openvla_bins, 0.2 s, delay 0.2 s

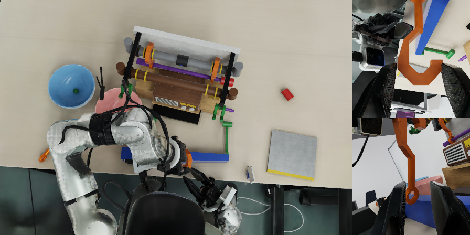R 32 148 851, -64 -72 -28, 54 -67 51, 25. L 18 97 775, 40 24 88, -15 -93 33, 47. Camera 940, 0 -26 -97

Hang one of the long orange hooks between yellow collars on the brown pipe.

122 123 125 128 128 128 75 128 128 128 128 128 128 105
